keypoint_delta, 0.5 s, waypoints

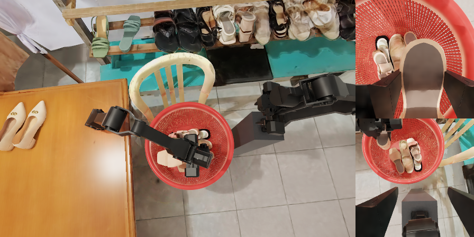R 296 718 222, -41 91 2, 4 0 100, 71. L 69 947 78, 30 95 -1, 1 -1 -100, 47. Camera 921, -1 96 27, 100 1 0

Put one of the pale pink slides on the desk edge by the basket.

R497501501502501496503500505 L433405518475506534485505450
